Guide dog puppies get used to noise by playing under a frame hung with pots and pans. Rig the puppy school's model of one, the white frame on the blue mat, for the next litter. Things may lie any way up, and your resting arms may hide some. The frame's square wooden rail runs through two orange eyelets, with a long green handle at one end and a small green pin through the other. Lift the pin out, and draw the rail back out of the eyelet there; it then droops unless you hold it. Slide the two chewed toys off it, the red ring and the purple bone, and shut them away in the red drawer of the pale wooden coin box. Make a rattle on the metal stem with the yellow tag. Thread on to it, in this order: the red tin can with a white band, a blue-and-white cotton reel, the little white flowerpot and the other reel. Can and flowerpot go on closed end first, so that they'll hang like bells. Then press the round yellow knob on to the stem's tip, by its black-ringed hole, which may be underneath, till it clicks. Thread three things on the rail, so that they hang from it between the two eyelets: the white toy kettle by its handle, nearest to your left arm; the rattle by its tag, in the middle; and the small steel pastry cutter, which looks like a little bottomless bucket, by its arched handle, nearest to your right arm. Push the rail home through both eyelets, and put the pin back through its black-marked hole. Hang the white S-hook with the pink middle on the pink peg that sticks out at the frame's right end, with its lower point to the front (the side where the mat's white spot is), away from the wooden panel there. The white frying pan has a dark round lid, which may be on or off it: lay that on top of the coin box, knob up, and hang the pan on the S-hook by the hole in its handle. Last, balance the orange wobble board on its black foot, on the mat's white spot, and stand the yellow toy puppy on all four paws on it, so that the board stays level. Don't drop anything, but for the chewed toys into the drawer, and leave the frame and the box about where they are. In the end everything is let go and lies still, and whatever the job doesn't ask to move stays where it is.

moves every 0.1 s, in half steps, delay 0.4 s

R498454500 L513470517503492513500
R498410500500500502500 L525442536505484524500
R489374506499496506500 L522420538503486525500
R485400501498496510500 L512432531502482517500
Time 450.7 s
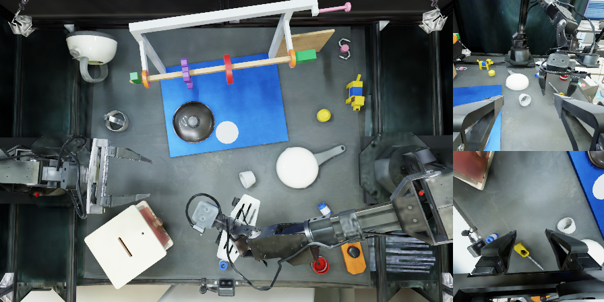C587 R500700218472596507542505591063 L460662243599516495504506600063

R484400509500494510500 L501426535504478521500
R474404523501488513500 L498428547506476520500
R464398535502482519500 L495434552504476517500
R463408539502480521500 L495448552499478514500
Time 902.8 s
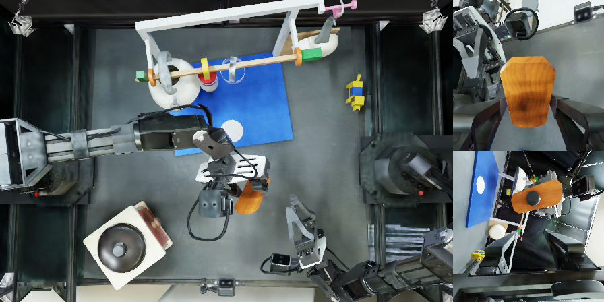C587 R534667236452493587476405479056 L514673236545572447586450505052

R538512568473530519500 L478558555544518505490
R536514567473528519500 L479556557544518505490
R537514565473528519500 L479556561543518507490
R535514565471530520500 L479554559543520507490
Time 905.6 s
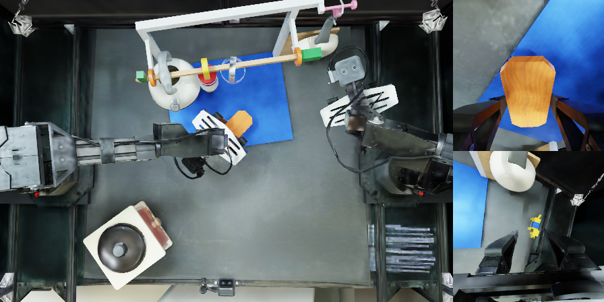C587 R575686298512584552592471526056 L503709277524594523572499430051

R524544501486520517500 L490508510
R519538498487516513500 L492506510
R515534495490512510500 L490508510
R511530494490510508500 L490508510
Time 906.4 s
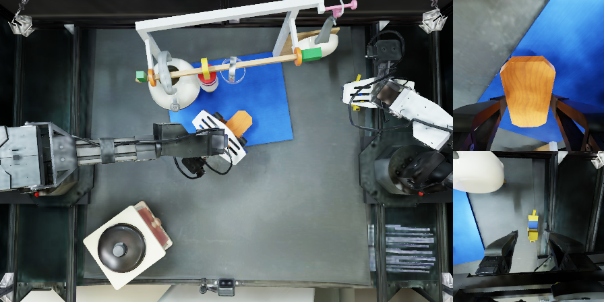C587 R585697302503592538600497501056 L503709277524594523572499430051

R510524494491504504500 L492506508
R504518493494502501500 L492506508
R499514494 L492508507
R497514493 L492506508
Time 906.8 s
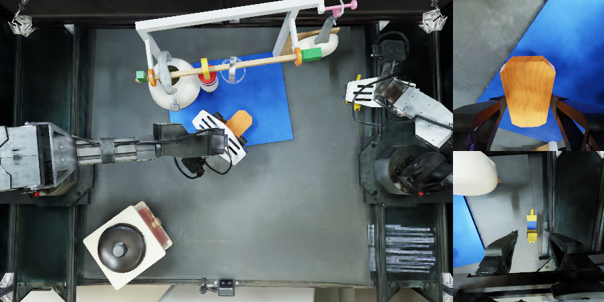C587 R586699302501593536600501496056 L503709277524594523571499430051

R498514491 L492504507
R499512494 L492506508
R499514494 L492506508
R497514493 L492506507
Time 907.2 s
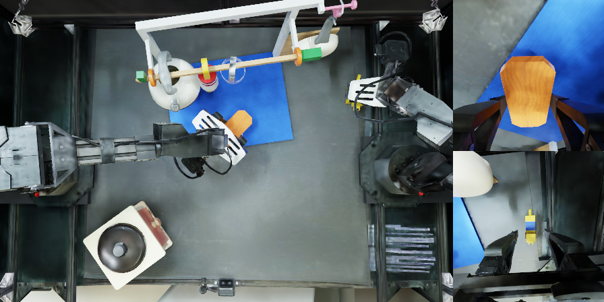C587 R587700302500593536600502494056 L502709277524594523571499430051

R497512493 L492506508
R500514492 L492506507
R497514493 L492506507
R500514492 L492504508
R497512493 L492506507
R500514492 L492506507
R497514493 L494506507
R497512493 L492506508
R497512493 L494504509
R499514494 L492506508
R497512493 L492506508
R498514491 L494506509
R497512493 L492506508
R498514491 L494504507
R497512493 L494504509
R500514492 L492506508
R498514491 L492506508
R497512493 L494504509
R500514492 L494510511
R497512493 L493516515503502503490
R500514492 L492516517
R500514492 L491516514
R500514492 L492518510
R497512493 L492518508
R497512493 L492520508
R499512494 L492518508
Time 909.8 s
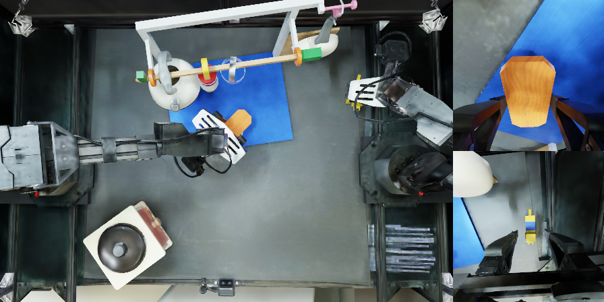C587 R587700302501593536600502494056 L502711278523594524571500430051

R497510493 L492520507
R497510493 L500500500500500500490
R499510494 L500500500
R499510494
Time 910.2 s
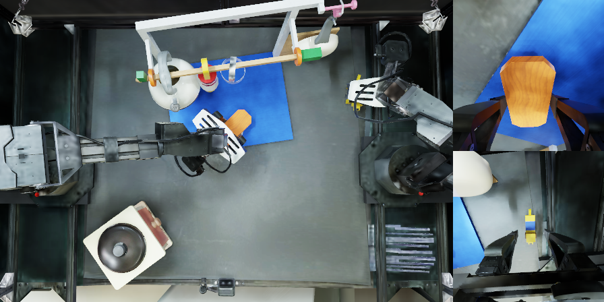C587 R587700302501593536600502494056 L502712278524594524571500429051

R497510495 L499500504
R499510494
R499532496495498497500 L494502507502500502514
R500552498493498496500 L491504512503500503512
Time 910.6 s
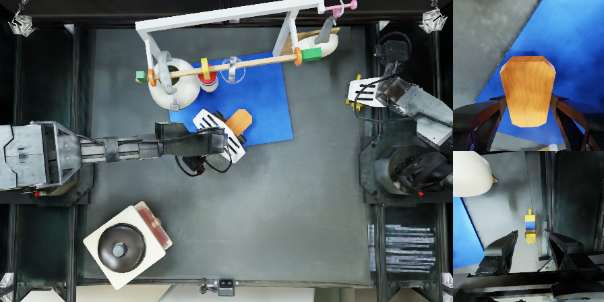C587 R587700302501593536600502494056 L503712278525594524571500430051

R500562500493498496500 L494502511504500501509
R502564498493500496500 L496502507
R502552500 L491486502
R504540501 L489468495502502500500
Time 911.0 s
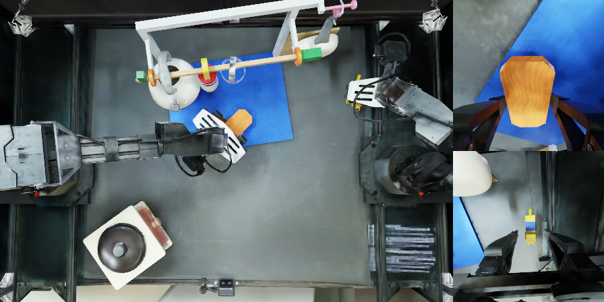C587 R587704302501594535600501495056 L503712278524594524571500430060

R502526498 L487448493
R503516495 L490432490
R503512495 L485424482
R504512493 L484414480
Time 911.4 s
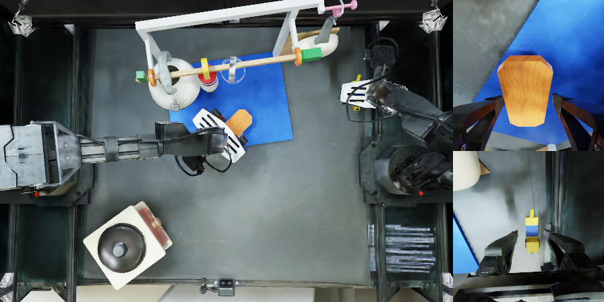C587 R587711303502594533600500495056 L502711279523594525572501430061

R503510495 L489430485
R506512493496500499460 L474444480502502500500
R504510493496500499460 L457448470502500502500
R504510493496502499473 L445450463503498505500
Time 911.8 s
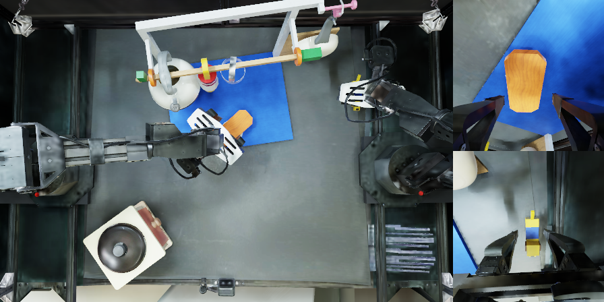C587 R587712303502594533600500496056 L499701276523594525572501430061

R493484492498502500490 L440456458
R486458489498502502490 L433460459503500505500
R475438492499500504490 L435464459503500505500
R453448482497506503490 L435464461503500505500
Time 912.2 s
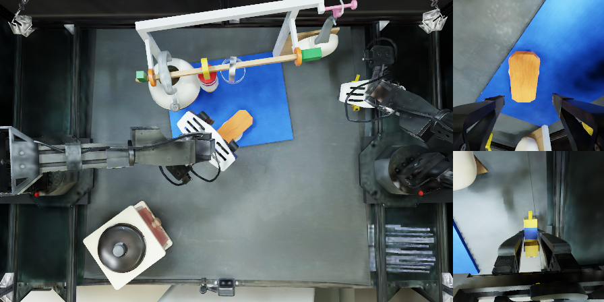C587 R587712303501594533600500495026 L493692271521594525572502431061

R435462467495512503490 L433466459
R427470459494510501490 L435466461503500503500
R427472461496510501490 L434468463
R426472463496514501490 L432470463
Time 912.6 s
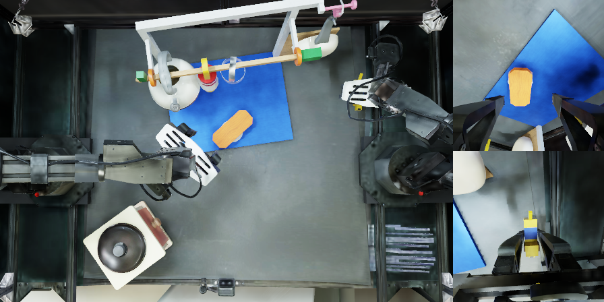C587 R585704302502594533600501491026 L482686264519595526573504432061

R426472463498514502490 L434470463504502501500
R426472465498514500490 L434472465504502499500
R423474467500514500490 L432472463
R423474469500514500490 L434474465502504498500
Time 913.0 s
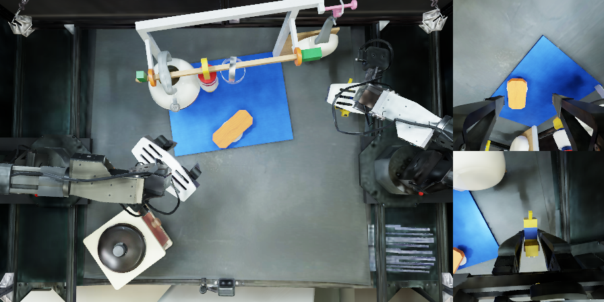C587 R573698295504595531598502481026 L472679256518595526574504433061

R421478468500514498490 L434476465500506498500
R419480470500514498490 L434476465499506496500
R421484468500514498490 L434476465499506496500
R419486470500514500490 L455490480
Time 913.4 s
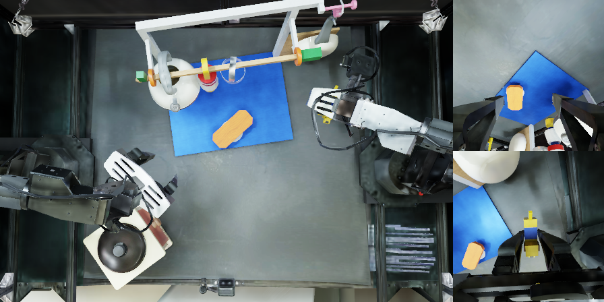C587 R560693289506595530595503470026 L460673249521594526573503432061

R418492472500516498490 L480502496
R418494472500516498490 L493510503
R416498473500516498490 L497510505
R413498475500516498490 L499510506
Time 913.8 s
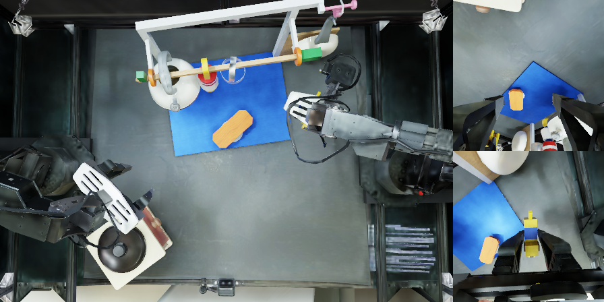C587 R547690285510595530592503460026 L450667242525594524571499430061

R417502476500516498490 L499508506
R415504477500516498490 L499510506
R414506479498516498490 L499508506
R416506480498516498490 L499508506
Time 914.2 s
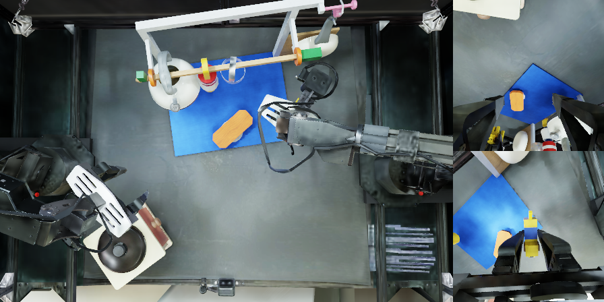C587 R533689282514594530586503450026 L449668242525594524571498430061

R420508482497516497490 L499508506
R428508484496514499490 L499508504
R436506486494512501490 L499510504
R448502487496510501490 L501508506
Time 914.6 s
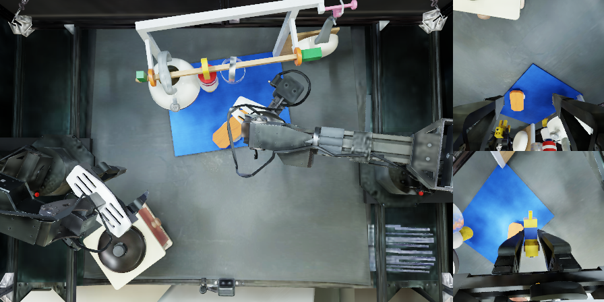C587 R519690280519594529580502440026 L449667242525594524571498430061

R460500487496506499490 L499508506
R478508489 L499510506
R486512489 L499508504
R492516490 L499508504
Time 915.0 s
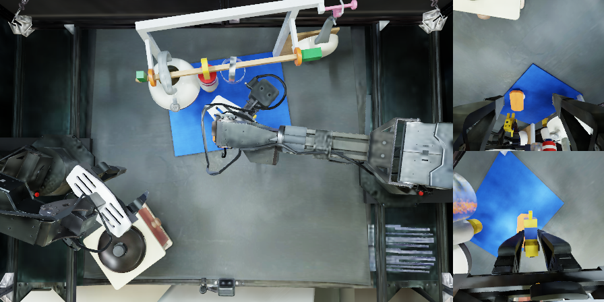C587 R508692279522594525574500433026 L449667242525594524571498430061

R492514490 L499508504
R494514489 L501508504
R497516487 L499508506
R499518487 L501508504
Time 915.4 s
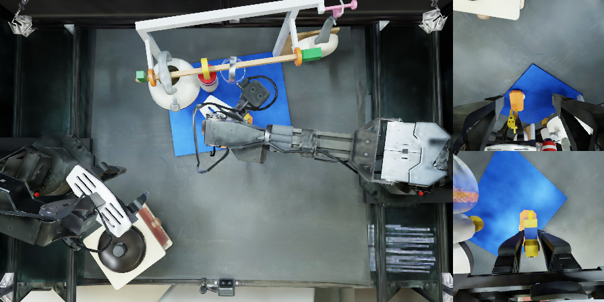C587 R505695278523594524573499432026 L449668242525594524571499430061

R500514490 L501508504
R501506488 L501508504
R500502490 L499508504
R501502488 L499508504
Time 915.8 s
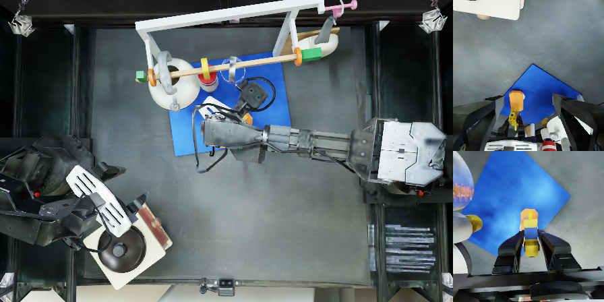C587 R504697278523594524573500432026 L449668242525594524571499430061

R501502488 L501508504
R500502490 L501508504
R501502488 L501508504
R501502488 L501508504
R500502490 L501508506
R500502490 L499508504
R501500488 L501506506
R500500490 L501508504
R500500490 L501508504
R500500490 L501508504
R500500490 L501508504
R500500490 L501506506
R500500492 L501506504
R500500492 L501506504
R500500490 L501508504
R500500492 L501508504
